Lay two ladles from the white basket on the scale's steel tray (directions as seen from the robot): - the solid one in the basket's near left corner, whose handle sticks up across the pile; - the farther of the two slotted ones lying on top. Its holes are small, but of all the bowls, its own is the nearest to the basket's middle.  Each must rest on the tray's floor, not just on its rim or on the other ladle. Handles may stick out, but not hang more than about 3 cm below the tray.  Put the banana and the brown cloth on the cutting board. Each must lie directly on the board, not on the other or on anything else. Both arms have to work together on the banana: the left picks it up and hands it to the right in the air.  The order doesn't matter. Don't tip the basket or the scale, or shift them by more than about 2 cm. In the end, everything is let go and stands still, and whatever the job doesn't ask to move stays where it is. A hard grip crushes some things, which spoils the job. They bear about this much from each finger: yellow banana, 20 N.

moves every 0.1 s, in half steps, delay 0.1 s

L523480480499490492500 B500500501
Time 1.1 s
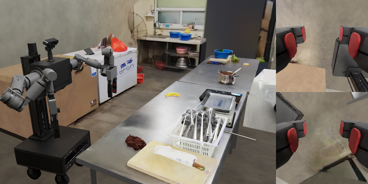C520 R349725643501600498541498409106e311655606 L432726847498600502470502405106e414661889 E500526

L545460463499482484500
L551454456498478482500e514444485
L551454457498478482500e512438486
L554452458498478482500
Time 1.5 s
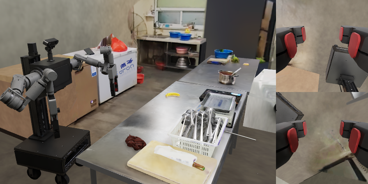C520 R349725643501600498541498409106e311655606 L440719840509600502484503401106e417654885 E500526

L554454458498478482500
L553454456498480482500
L551454457498480482500
L551454457498478482500
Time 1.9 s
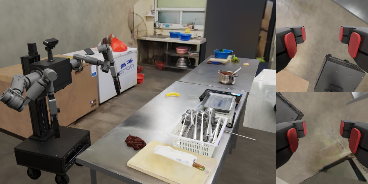C520 R349725643501600498541498409106e311655606 L452710831521598503501503400106e419646877 E500526

L551452457498478482500
L553452456500478481500
L551454457500478481500
L528474475499488490500
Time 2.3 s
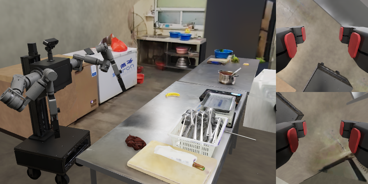C520 R349725643501600498541498409106e311655606 L463700821534594507518501402106e419642864 E500526

L506492494
hold
hold
hold
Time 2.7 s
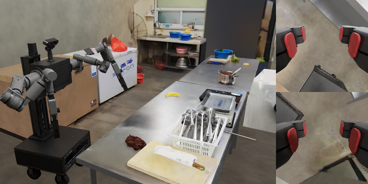C520 R349725643501600498541498409106e312655606 L466698818537593508521500402106e419642857 E500526

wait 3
R512498513504498499500e508498504
R548488552511490494500e528494514
R591472601517478488500e555484529
R623456643524470484500e577472545
R641440673526466481500e588458560
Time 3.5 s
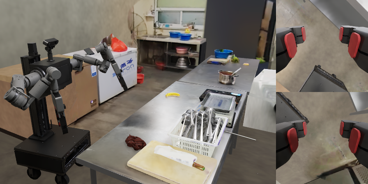C520 R363721659507599509551505414106e319652610 L465698818537593508521500402106e419642857 E500526

R646430688521462479500e594444577
R645424691515462474500e589430589
R636424681509464474500e577422595
R624432664502468474500e562418602
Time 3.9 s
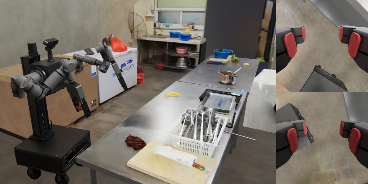C520 R393706698518595527573506432106e337641627 L465698818537593508521500402106e419642857 E500526

R610442641496472474500e546424597
R592452611492478475500e530434587
R569466579493484479500e517452566
R541480544496492489500e508472537
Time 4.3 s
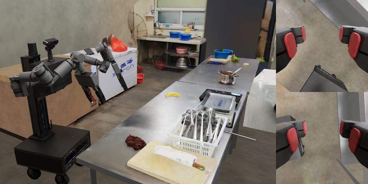C520 R415695727529591529584490447106e347626645 L465698819537593508522500402106e419642857 E500526

R515492514e503488516
hold
hold
hold
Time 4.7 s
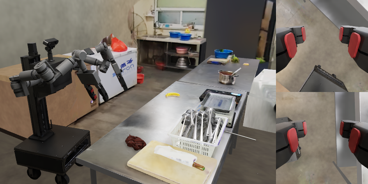C520 R419693730532590529585486449106e348623649 L465698819537593508522500402106e419642858 E500526

hold
B505500502
B510499504
B514498506
B518498506
B519497507
B519497508
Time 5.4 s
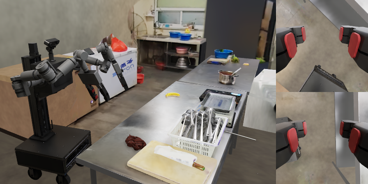C520 R422693730531590529586486450106e351623649 L468698819536593508522500403106e421642857 E500526

B519497508
B519497508
B519496508
B520496508
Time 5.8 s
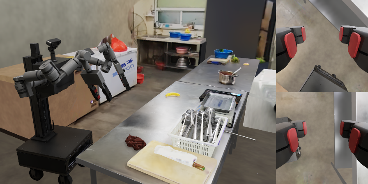C520 R427693730531590529586486451106e358623648 L472698819536593509524500403106e424642857 E500526

B520496508
B520496508
B519497508
B519497508
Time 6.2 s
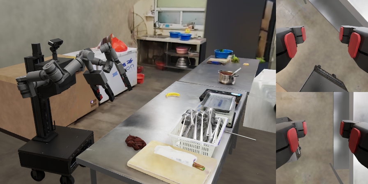C520 R432693730531590530587486452106e364623647 L476698820536593509525500403106e428642857 E500526

B519497508
B519496508
B519496508
B519496508
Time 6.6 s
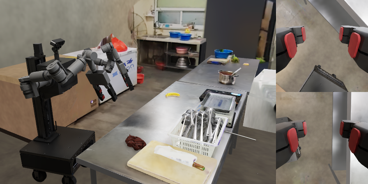C520 R438693730530590530588486454106e370623646 L479698820536593510526500404106e431642857 E500526

B519496508
B519496508
B519496508
B520497508
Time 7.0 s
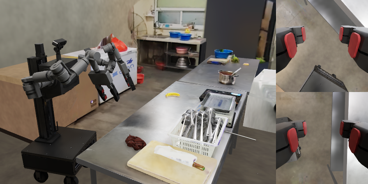C520 R443693730530590531588486455106e376623645 L483698821536593510528500404106e434642857 E500526

B520497508
B520497508
B519496509
B519496508
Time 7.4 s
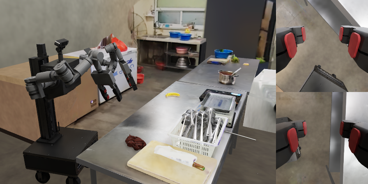C520 R448693730529590531589486456106e383623644 L487698822536593511529500404106e438642857 E500526

B519496508
B519497508
B519497508
B519497508
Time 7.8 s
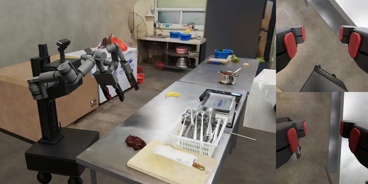C520 R453693730529590531589486457106e389623643 L491698822536593511530500405106e441642857 E500526

B519496508
B519496508
B519496509
B519496509
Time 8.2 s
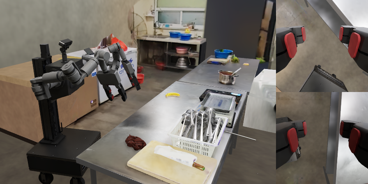C520 R458693730528590532590486459106e395623643 L495698823535593512532500405106e444642857 E500526

B519496508
B519497508
B520497508
B520497508
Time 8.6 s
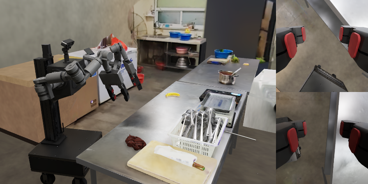C520 R463693731528590532591486460106e402623642 L498698824535593512533500406106e447642857 E500526

B520497508
B519497508
B519497508
B519497508
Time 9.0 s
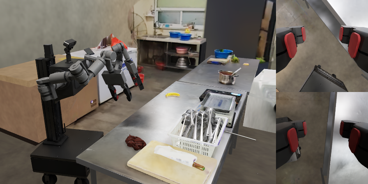C520 R468693731528590533591486461106e408623642 L502698825535593513534500406106e451642857 E500526

B519497508
B519497508
B519497508
B519497508
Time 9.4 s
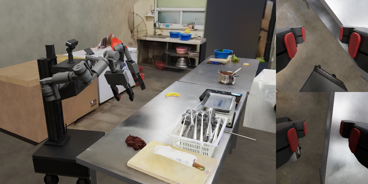C520 R473693731527590533592486462106e414623641 L506698826535593513536500407106e454642857 E500526

B519497508
B519497508
B520497508
B520497508
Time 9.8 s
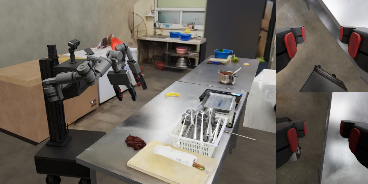C520 R478693732527590533592486464106e420623641 L510698827535593514537500407106e457642857 E500526

B520498508
B519498508
B519498509
B519498508
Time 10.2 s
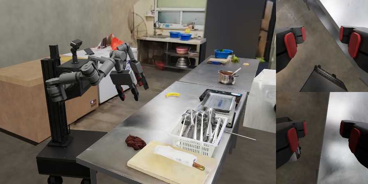C520 R483693732526590534593486465106e427623640 L513698827535593514538500408106e461642858 E500526

B519498508
B520499508
B520499508
B520499508
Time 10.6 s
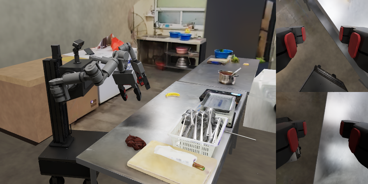C520 R488693733526590534593486466106e433623640 L517698828534593515540500408106e464642858 E500526

B520499508
B519499508
B519499508
B519499508
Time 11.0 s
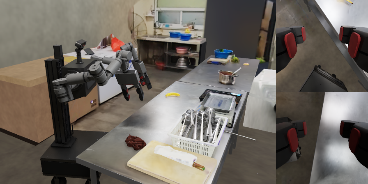C520 R493693734525590534594486468106e439623640 L521698830534593515541500409106e467642858 E500526

B520499508
B520499509
B520499509
B520498508
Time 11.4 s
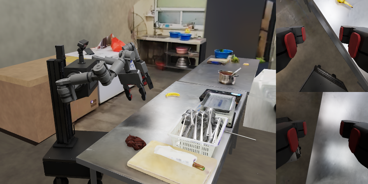C520 R498693734525590535594486469106e446623640 L524698831534593516542500409106e470642859 E500526

B519498508
B519498508
B519499508
B520499508
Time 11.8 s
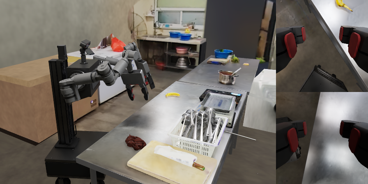C520 R503693735524590535594486470106e452623640 L528698832534593516543500410106e474642859 E500526

B520499508
B520499508
B520499508
B520499508
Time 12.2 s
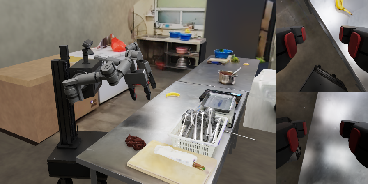C520 R508693736524590535595486472106e458623641 L532698833533593517545500411106e477642860 E500526

B519499508
B519499508
B519499508
B520499509
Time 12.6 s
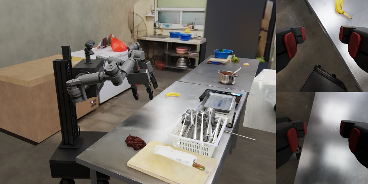C520 R513693737523590536595486473106e465623641 L535698835533593517546500411106e480642861 E500526

B520498508
B520498508
B520498508
B520499508
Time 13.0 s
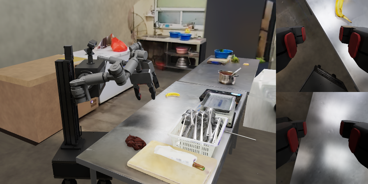C520 R518693739523590536596486474106e471623642 L539698836533593518547500412106e483642861 E500526

B520499508
B519499508
B519499508
B519499508
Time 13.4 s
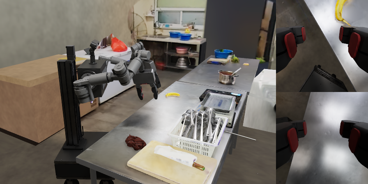C520 R523693740522590536596486476106e478623642 L542698838533593518548500413106e487642862 E500526

B520499508
B520499508
B520498508
B520498508
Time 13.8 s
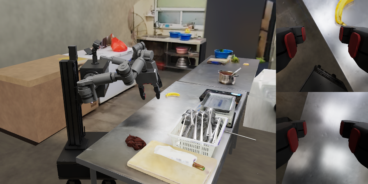C520 R528693741522590537596486477106e484623643 L546698839532593518550500413106e490642863 E500526

B515499506
B510500504
B505501503
hold
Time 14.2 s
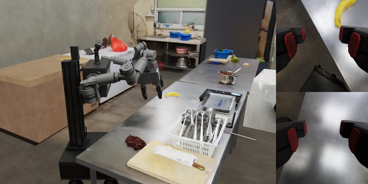C520 R532693742521590537597486478106e489623643 L549698841532593519551500414106e492642863 E500526

hold
hold
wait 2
L508502496e500504496
L530510482496500498500e502510484
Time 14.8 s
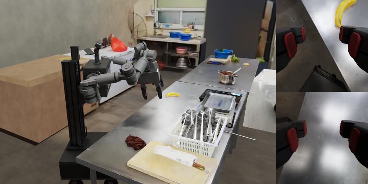C520 R532693742521590537597486478106e489623644 L549698841532593519551500414106e492643863 E500526

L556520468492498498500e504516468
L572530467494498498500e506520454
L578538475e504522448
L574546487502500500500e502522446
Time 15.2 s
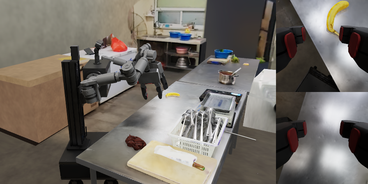C520 R532693743521590537597486478106e489623644 L561703836533593516552496414106e493646856 E500526

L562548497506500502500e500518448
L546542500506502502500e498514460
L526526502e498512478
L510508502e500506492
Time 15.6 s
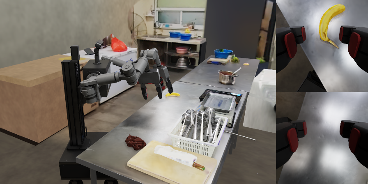C520 R532693743521590537597486478106e489623644 L573712835532593518551499414106e493649847 E500526

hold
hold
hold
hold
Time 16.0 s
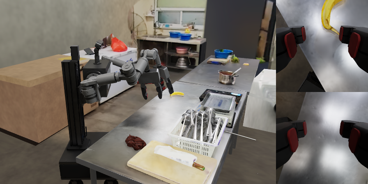C520 R532693743521590537597486478106e489623644 L574712835532593519551500414106e493650846 E500526

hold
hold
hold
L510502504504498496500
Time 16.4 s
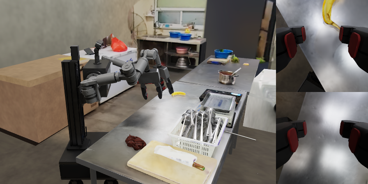C520 R532693743521590537597486478106e489623644 L574712835532593519551500414106e493650846 E500526

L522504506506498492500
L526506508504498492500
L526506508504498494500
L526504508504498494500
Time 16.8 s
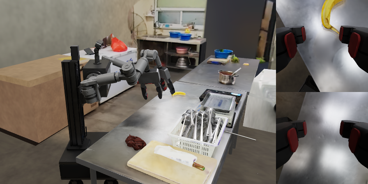C520 R532693743521590537597486478106e489623644 L578713836536591522552500414106e493652846 E500526

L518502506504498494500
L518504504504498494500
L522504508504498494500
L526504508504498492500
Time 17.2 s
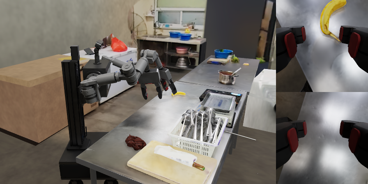C520 R532693743521590537597486478106e489623644 L583714838540588525553500415106e493653845 E500526

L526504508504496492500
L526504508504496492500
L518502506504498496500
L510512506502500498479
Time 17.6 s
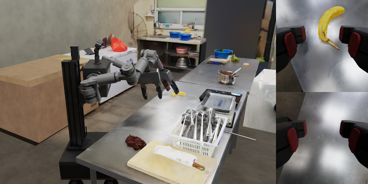C520 R532693743521590537597486478106e489623644 L588715840544585529555500417106e493655845 E500526

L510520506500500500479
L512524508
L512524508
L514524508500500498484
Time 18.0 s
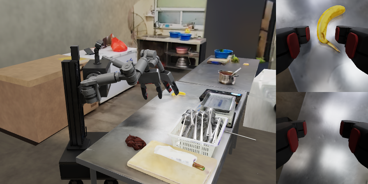C520 R532693743521590537597486478106e489623644 L590718840544585529555500416086e493656845 E500526

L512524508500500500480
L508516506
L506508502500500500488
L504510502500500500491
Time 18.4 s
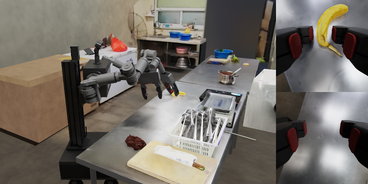C520 R532693743521590537597486478106e489623644 L593722842544585529555500417055e493657845 E500526

L502506502500500500460
L500502500500500500460
L500502500500500500483
hold
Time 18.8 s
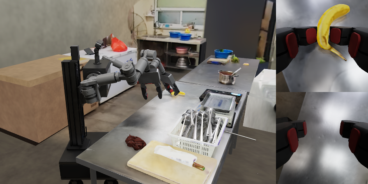C520 R532693743521590537597486478106e489623644 L593724842544585529555500416003e493657845 E500526

hold
hold
L500474500
L500450500
L488424482
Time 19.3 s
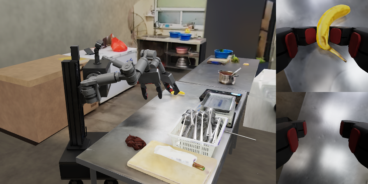C520 R532693743521590537597486478106e489623644 L593721843544585530555501417003e493655845 E500526

L476408464
L484444476
L496486494
hold
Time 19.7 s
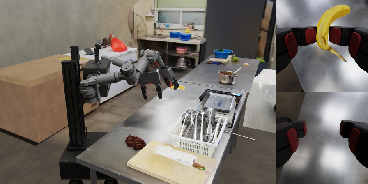C520 R532693743521590537597486478106e489623644 L590706838545584529554500416003e493647841 E500526

hold
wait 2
L502502494498504500498e500502504
L504506478498514502498e500506512
L506514456496526504498e502508518
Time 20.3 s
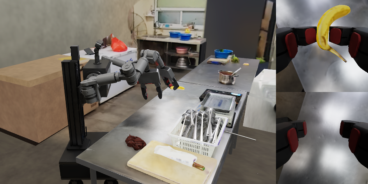C520 R532693743521590537597486478106e489623644 L590708838545585528553500415003e493648843 E500526

L509518434494540504498e502514528
L505520418494552504498e500518538
L495520402494560504498e500520542
L481518390496568502498e498520546
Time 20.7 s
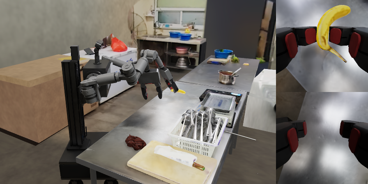C520 R532693743521590537597486478106e489623644 L591711822548587509522498403003e493651849 E500526

L463514382496574500498e496522550
L443512378494576498498e492524554
L425506377494578496498e490524554
L405504383496578494498e488520552
